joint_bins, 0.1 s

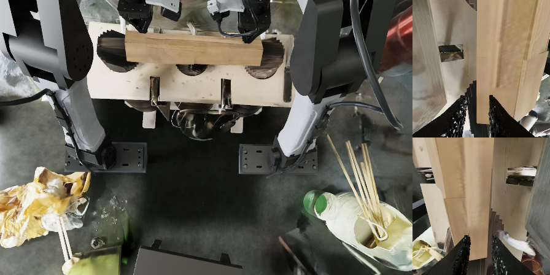R joints 16 115 93 -83 -3 -73, 302 -131 544, -27 -1 -96, 96 -4 -27, 24. L joints -17 118 99 -85 3 75, 320 126 544, -25 3 -97, -97 3 25, 24. Camera -9 -17 1144, 9 -3 -100, 1 -100 3

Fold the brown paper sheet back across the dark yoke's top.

128 130 129 128 128 128 64 128 130 129 127 128 128 65
